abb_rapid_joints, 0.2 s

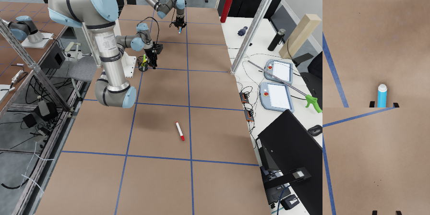R joints 15 -61 117 -104 84 96, 318 -130 132, 26 -8 -96, -29 -96 0, 30. L joints -50 -100 -92 -100 -107 55, 523 569 51, 7 33 -94, -98 19 0, 31. Camera 420 -1129 1010, -3 57 -82, 100 6 1
T_ROB_R: MoveAbsJ [14.9,-61.3,116.9,-104.3,83.8,96.3], vmax, fine, tool0;
T_ROB_R: g_MoveTo 30.3;
T_ROB_L: MoveAbsJ [-50.1,-100.4,-91.7,-99.8,-107.3,54.6], vmax, fine, tool0;
T_ROB_L: g_MoveTo 30.6;

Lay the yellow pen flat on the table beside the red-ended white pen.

T_ROB_R: MoveAbsJ [6.4,-55.4,122.9,-108.6,81.4,88.5], vmax, fine, tool0;
T_ROB_R: g_MoveTo 29.9;
T_ROB_L: g_MoveTo 30.3;
